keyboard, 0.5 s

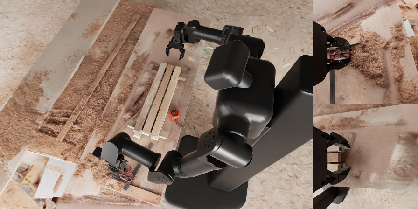R 124 1222 1102, -6 100 2, 95 6 -31, 76. L -202 1293 311, -2 100 -4, 48 5 88, 34. Camera 1329, 0 86 50, 100 0 0

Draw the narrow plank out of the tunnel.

R> x1 L> a2 f1 s12 q9 j1 x34
